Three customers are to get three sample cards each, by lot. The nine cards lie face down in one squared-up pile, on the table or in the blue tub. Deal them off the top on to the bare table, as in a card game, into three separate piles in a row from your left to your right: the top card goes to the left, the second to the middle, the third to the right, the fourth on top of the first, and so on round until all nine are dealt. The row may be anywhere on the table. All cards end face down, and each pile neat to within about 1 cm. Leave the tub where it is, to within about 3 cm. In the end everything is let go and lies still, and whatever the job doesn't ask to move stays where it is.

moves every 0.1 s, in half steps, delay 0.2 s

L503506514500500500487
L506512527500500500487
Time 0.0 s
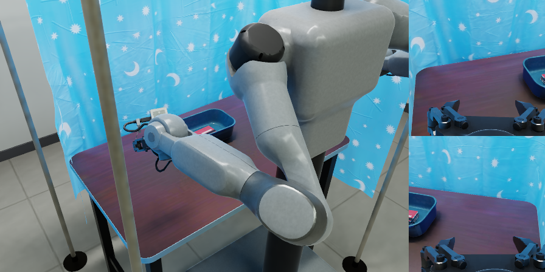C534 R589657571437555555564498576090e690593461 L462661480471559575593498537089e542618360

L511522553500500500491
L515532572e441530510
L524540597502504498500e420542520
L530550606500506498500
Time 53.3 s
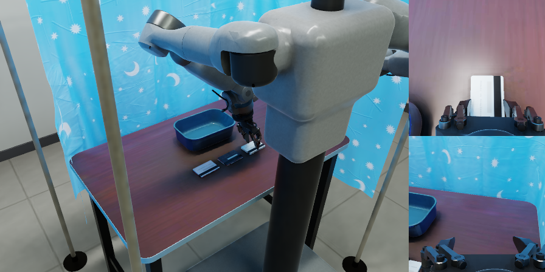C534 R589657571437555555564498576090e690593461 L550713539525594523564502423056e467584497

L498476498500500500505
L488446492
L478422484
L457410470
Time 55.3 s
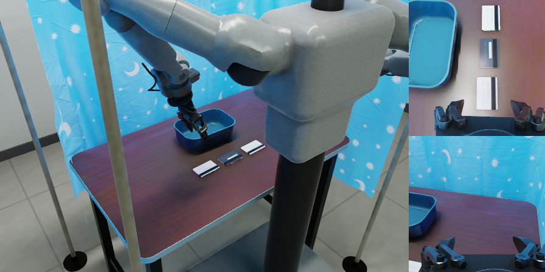C534 R589657571437555555564498576090e690593461 L497676502525594523564502423076e445538438

hold
hold
hold
hold
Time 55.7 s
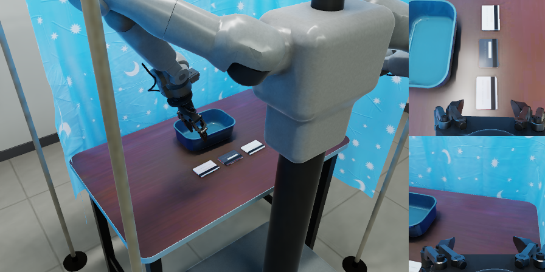C534 R589657571437555555564498576090e690593461 L497676501525594523564502423076e445538438

hold
hold
hold
hold
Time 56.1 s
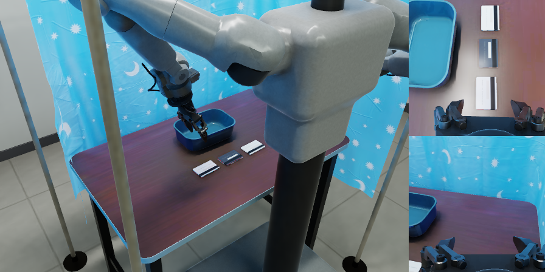C534 R589657571437555555564498576090e690593461 L498675501525594523564502423076e445538438

hold
hold
hold
hold
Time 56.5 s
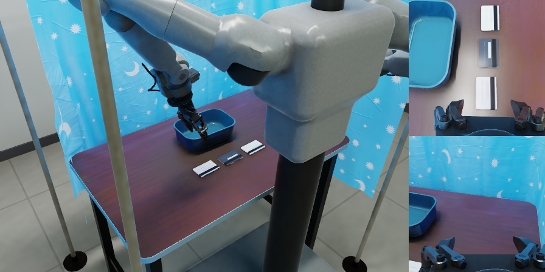C534 R589657571437555555564498576090e690593461 L498675501525594523564502423076e445538438

done
